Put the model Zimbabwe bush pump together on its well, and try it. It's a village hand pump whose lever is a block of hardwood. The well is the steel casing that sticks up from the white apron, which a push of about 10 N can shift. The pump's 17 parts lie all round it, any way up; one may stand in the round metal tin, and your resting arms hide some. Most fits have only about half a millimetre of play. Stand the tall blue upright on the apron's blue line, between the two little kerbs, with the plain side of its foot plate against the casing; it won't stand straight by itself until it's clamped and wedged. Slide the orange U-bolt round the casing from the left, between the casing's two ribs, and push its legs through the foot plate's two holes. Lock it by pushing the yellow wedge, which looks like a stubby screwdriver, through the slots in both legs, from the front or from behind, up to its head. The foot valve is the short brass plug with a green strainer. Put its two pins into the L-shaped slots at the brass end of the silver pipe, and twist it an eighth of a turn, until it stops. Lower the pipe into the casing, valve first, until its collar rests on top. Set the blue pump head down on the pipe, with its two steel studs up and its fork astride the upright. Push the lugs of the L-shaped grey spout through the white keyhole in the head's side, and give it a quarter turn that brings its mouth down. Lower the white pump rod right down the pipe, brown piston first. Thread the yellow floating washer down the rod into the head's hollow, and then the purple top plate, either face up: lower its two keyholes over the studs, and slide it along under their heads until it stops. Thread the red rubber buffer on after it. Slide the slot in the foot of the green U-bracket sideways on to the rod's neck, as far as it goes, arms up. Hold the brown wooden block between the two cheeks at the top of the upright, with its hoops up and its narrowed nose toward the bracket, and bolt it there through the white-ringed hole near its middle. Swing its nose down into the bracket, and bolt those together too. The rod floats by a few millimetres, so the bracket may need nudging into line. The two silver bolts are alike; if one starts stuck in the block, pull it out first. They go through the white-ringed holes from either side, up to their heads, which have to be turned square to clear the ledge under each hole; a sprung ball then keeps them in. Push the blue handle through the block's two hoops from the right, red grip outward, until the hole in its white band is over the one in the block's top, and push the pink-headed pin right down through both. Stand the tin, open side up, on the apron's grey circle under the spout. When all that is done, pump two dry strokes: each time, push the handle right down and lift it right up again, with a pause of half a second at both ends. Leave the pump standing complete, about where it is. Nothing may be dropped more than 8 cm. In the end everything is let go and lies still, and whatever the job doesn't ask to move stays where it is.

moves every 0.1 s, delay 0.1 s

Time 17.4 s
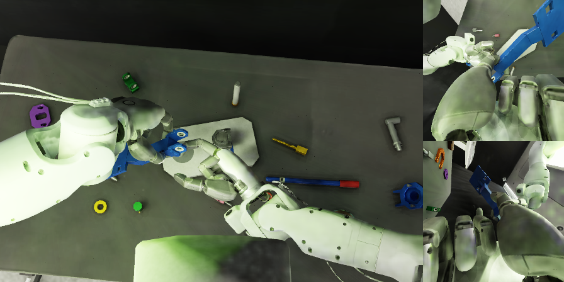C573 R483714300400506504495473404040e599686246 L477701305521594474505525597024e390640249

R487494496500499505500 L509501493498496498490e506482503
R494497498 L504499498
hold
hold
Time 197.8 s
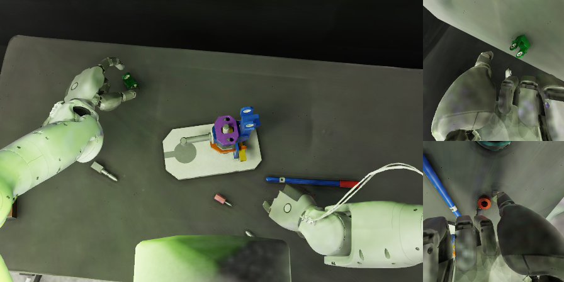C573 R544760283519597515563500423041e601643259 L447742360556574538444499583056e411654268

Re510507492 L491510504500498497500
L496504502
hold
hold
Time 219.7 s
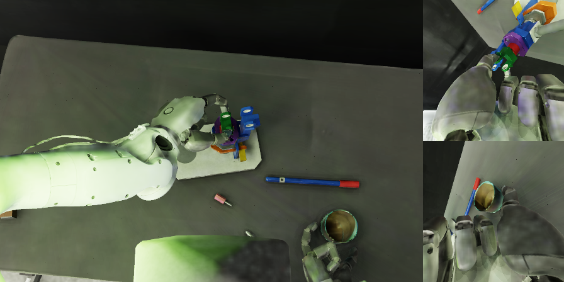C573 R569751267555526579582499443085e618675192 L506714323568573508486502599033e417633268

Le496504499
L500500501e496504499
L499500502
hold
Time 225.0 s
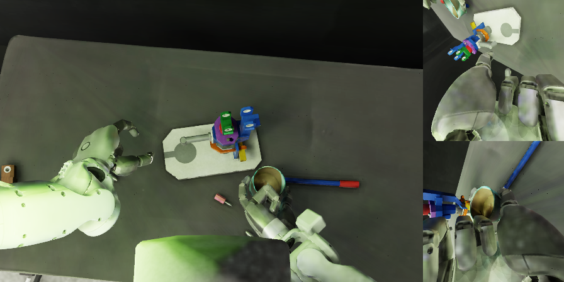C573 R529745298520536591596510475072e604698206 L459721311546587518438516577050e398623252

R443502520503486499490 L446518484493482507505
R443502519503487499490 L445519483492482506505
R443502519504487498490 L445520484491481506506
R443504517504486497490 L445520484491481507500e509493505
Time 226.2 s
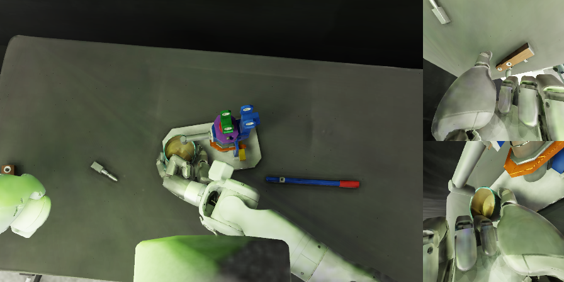C573 R482751319484526595599500516072e574711233 L387747293505600504400505500060e402623256

R505501504 L479508492496493503500e513505514
L488505495498495502500e517501515
L495501500
hold
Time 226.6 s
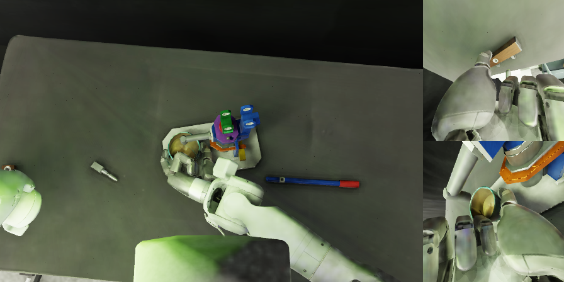C573 R484751320484526595599500516072e575711234 L379750290501600500400501490060e405626259

hold
hold
R500501501499499499490
R501503502498499499490
R501503502497500499490
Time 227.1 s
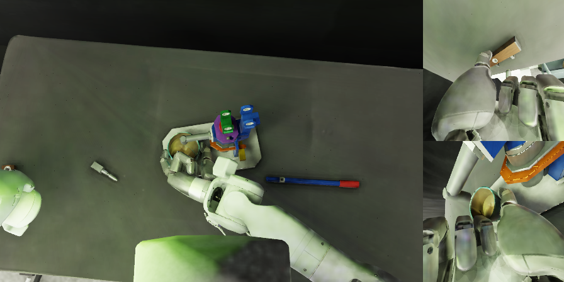C573 R484752320483527595599500517072e575710234 L379750290500600500401500490060e405626260

R500503501
R500502501
R500502500
R500503500
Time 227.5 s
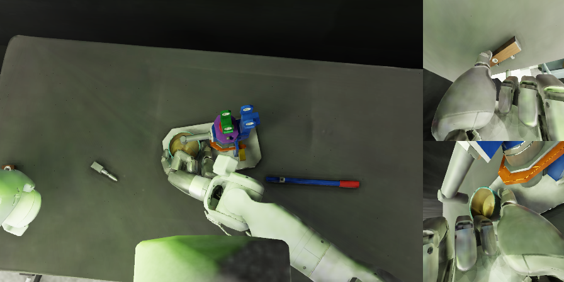C573 R484753321484530594599500517072e574710234 L379750290500600500401500490060e405626260

R500503500
R500503500
R500503500
R500500500
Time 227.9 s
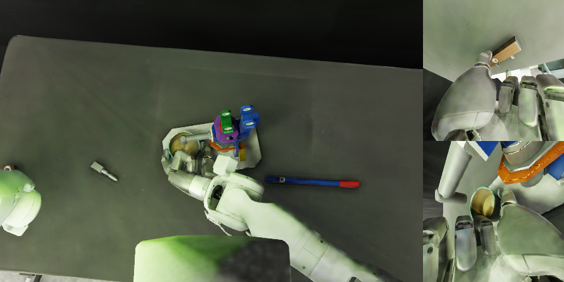C573 R484753321484529594599500517072e574710234 L379750290500600500401500490060e405626260

hold
hold
hold
hold
R500501500500500500518
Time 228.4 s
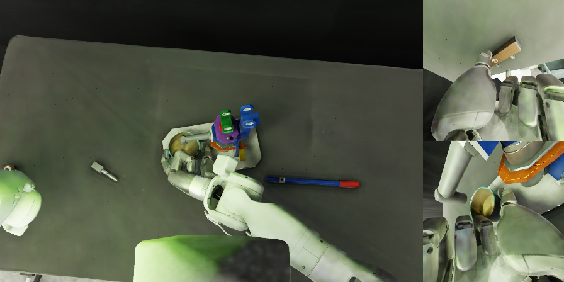C573 R484753321484529594599500517072e574710235 L379750290500600500401500490060e405626260

R500501500500500500518
R500500500500500500514
hold
hold
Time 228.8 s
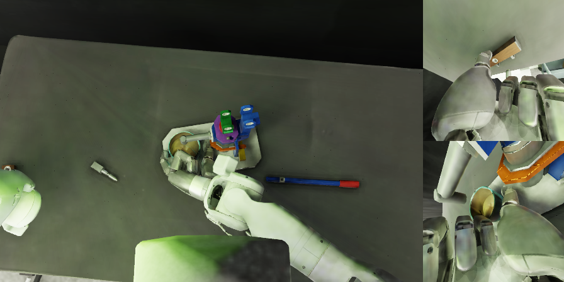C573 R484753321484529594599500517085e574710235 L379750290500600500401500490060e405627260

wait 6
L500507500500500499492
L500514500500500499492
L500519498499500500484e509516512
L499522499500500500488e512518515
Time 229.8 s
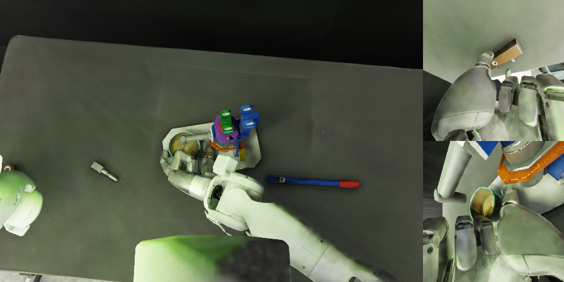C573 R484753321484529594599500517085e574710235 L379754291501600500401501490050e405630261

L500517500500501500494
L500512499
L500506500500500500462
L500501499500500500463e505501503
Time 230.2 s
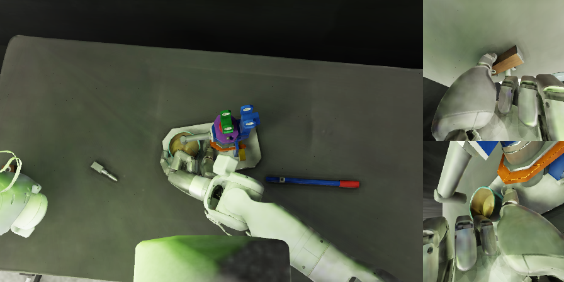C573 R484753321484529594599500517085e574710235 L379760291501600500400501490032e408635264

L500500500500500500477e505500503
L500500500500500500477
L500500500500500500477
hold
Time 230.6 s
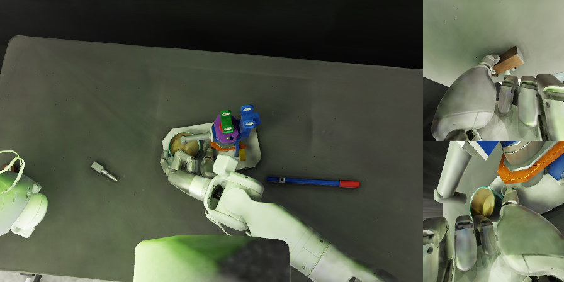C573 R484753321484529594599500517085e575710234 L379760291502600500400502490026e409634265

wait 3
R502498493 L500493500
R503496486 L500486500
R507494479 L504483500501498499490
R509491473501500500500 L508483500501495497490e509482499
R515485478506497499500 L520485500502489493490e507481497
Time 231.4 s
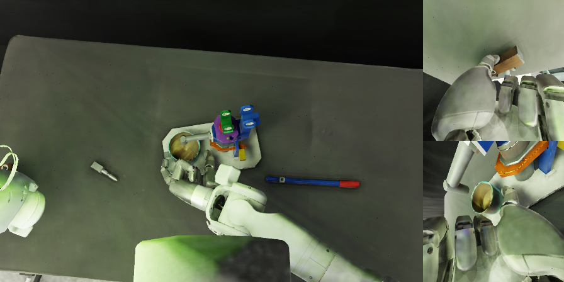C573 R485750314483529594598500517085e579710231 L380755290503600500401503487026e409630263

R521479485509494498500 L531486500504485489490
R528468484513490497495 L542485500504480485490
R532460480517487496495 L550484502504476482490e494481486
R534457480520487493495 L553482504504476481490e497482488
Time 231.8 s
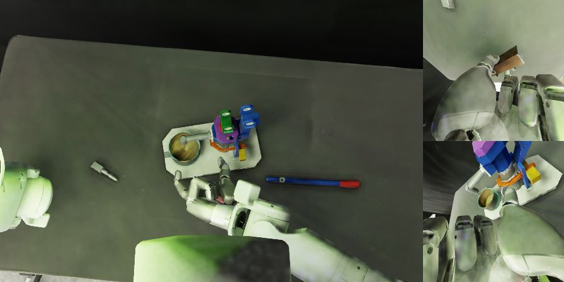C573 R495738305472513595596493529083e594703225 L396748289521597508410522462026e408622259

R533455480521487491500 L555481506503477481490
R532456488522489489500 L555481508501478480490
R533459497523491487500 L554480509501479480490
R533459508526494486494 L554478509500480480490e498492493
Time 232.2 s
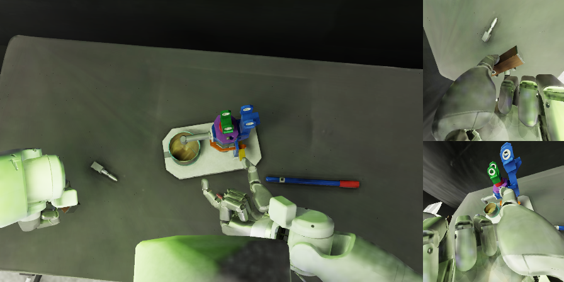C573 R508718298455488589586467539079e612687221 L420740291544587521440546435026e404617253

R534459517528497486494 L553478510499482480490e502493496
R533458524529499487495 L552476513499483480490
R532458529530501487500 L550474512498483479490
R530457530530502487500 L549472513498485479490
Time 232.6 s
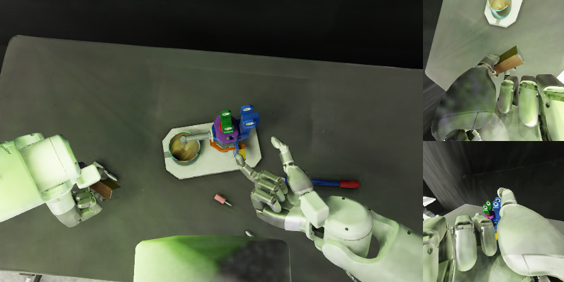C573 R523700305446464576573435521070e620673218 L444730295561571534477557421026e401616250

R528456530530502487500 L548470513498486478490
R525457527531502487500 L542471512497487479490
R522458525531502487500 L537472511497489480490
R516461521530502487494 L529477509498492483490
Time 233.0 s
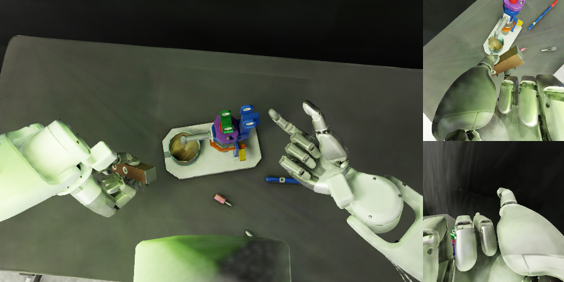C573 R535681317437446556556419484070e621667219 L464717299573552545513554417026e397619248

R511464518529501486494 L522482506498493486490
R505469515529500485500 L515488504499495491490e490513496
R499474511529499484500 L508494503500498495490e490513496
R491482508527498483495 L503498501
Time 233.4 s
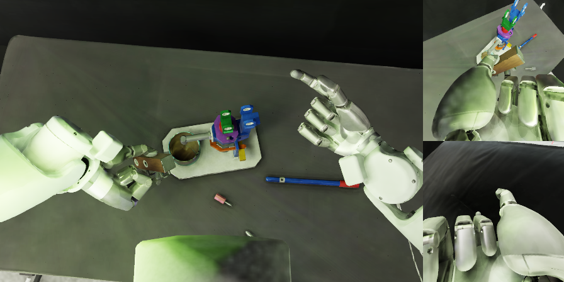C573 R539667325423444531536423447063e620668223 L473710301577539550529548417026e394623247

R485489506526497482495
R476498502526496481500
R469505498526495481500
R463513494526494481495 Le495507498
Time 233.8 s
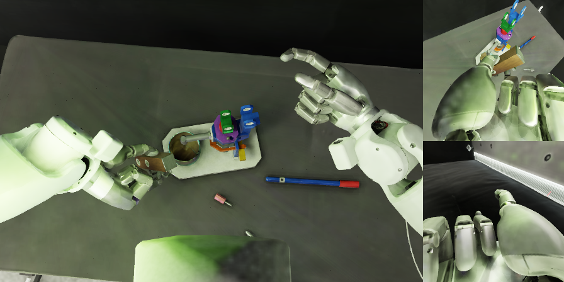C573 R531664327407463507518441421058e616671230 L473709302577539550530548417026e393624247

R458519490525493481495e486505523 Le494508497
R455524484525492482500e485505522
R453526481525492483500
R454528476524491485495
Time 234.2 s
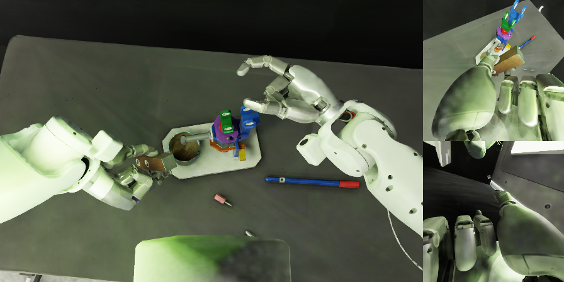C573 R512674322401494488513471405053e611675240 L473710301577539550530547417026e392626246

R455529472524491487495
R458529469525491489500
R460527466525490491500
R466525467524492492500
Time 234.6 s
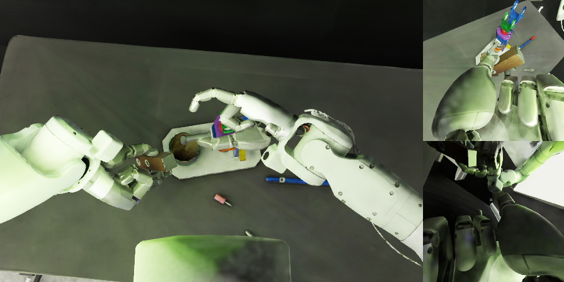C573 R493687310405522478524504403048e604679246 L473709302577538550530548417026e392626246

R472523468524493494500
R483519477521496495500 Le497505498
R491516484518499495500 Le496506498
R500513495517502496500
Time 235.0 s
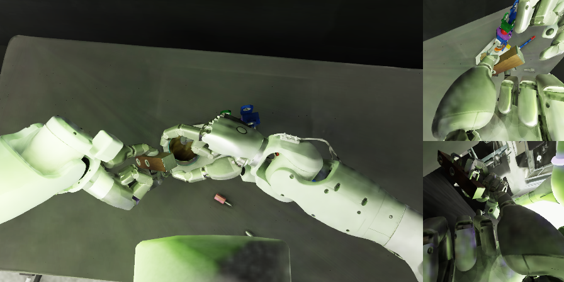C573 R482696299410540481533533411048e601681248 L473709302577539550530548417026e391627246

R507511503515504496500
R508507505510504497500
R507504505506502499500
R504502503503501499500
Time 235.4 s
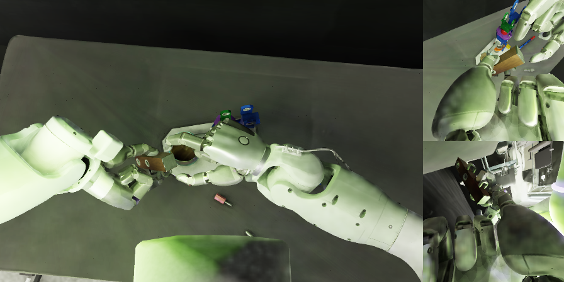C573 R484700300412548494531547418048e602681247 L473709302577538550530548417026e391627246

hold
hold
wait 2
R496502500
R492504499
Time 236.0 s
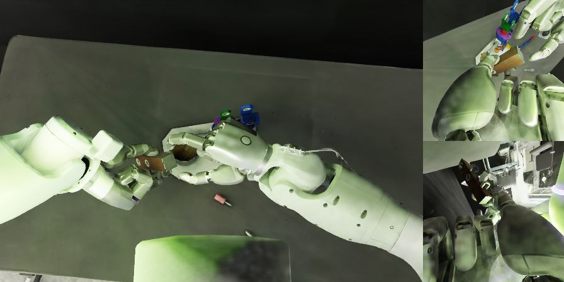C573 R485701300413549495531548418048e602681247 L473709302577538550530548417026e391628246

R489506499500500501494
R487507499500500501494
R489505498
R492504499
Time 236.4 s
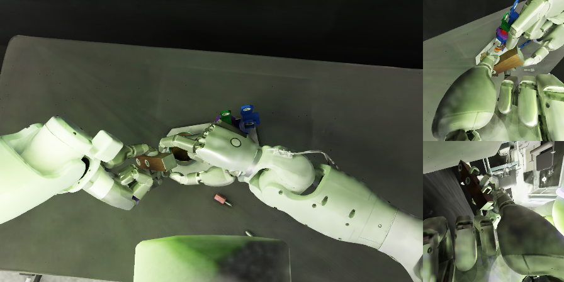C573 R480703300412548495531549418042e599683249 L473709302577538550530548417026e391628246

R496502500500500500460
R499500500500500500460
R500500500500500500477
R500500500500500500477
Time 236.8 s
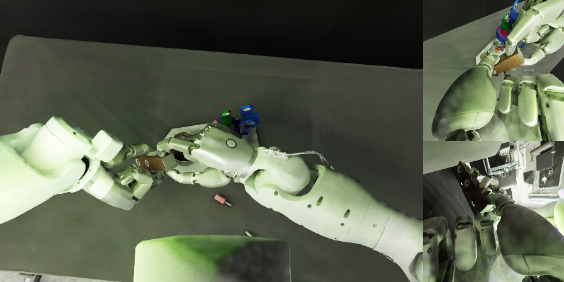C573 R478704300412548495531549418025e598684249 L473709302577538550530548417026e391628246

R500500500500500500477
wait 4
L500500500499500500517
L500500500499500500517
L500500500500500500514
hold
hold
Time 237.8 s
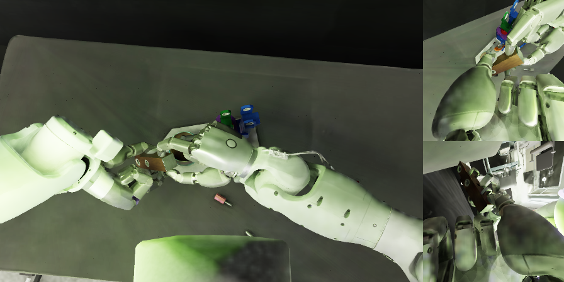C573 R478704300412548495531549418026e598684249 L473709301577539550530547417037e390628245

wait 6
L494497496
L488494492
L484491488
L480490485
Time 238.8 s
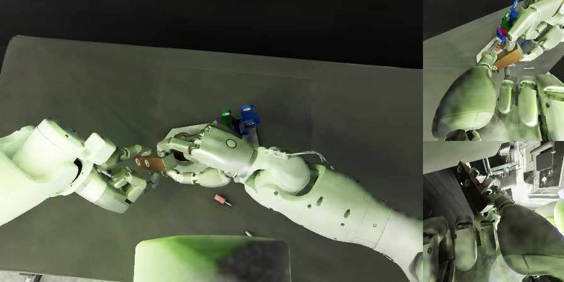C573 R478704300412548495531549418026e598684249 L469708299577539550530548417037e388628242

L488498486505504501500
L497506489509507503500
R503495502497501501490 L503514488515512505500
R506489503494502502490 L507519487522517506500
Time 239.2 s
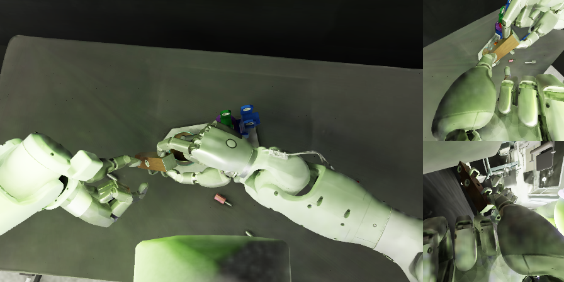C573 R479704300412548495531548418026e598683249 L465709294580536548521557421037e383630235

R512480506486504504490 L510516489524520506500e503497505
R517472510479505506490 L511512492524521507500e506493509
R522471513474506508490 L512509495524521508500
R525472514470507509490 L513508497524521507500
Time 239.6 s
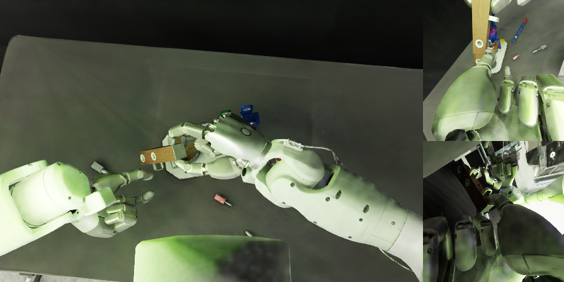C573 R485694303408538490522528406026e602681246 L469715290590528533494584446037e385629237

R526477514470507509490 L514506498523522507500
R526480513470508509490 L515505499523523508500
R526485513470508508490 L517505500523523508500
R526489514470507508490 L518505501523523507500
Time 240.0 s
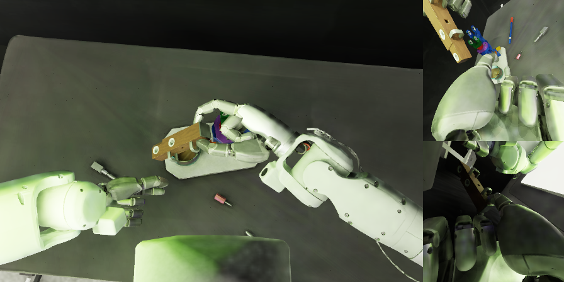C573 R496684309402517488509484402026e609678240 L475718289595529512472595486037e390626244

R526493514470507509490 L518505501523524507496
R526497514470507509490 L519505501522524507500
R526503514469507509490 L519504500523523506500
R525507513469508509490 L518504500523523505500
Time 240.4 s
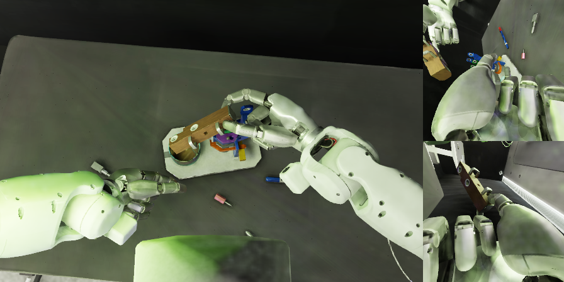C573 R508681315400497496505442419026e613675235 L483719289592538489467589532036e399624252

R525511514470508509490 L517505499523523504500
R526515514470507509490 L517506498524522504500
R526520514470507509490 L517508496524522504500
R526524514470508509490 L517510494524523503500
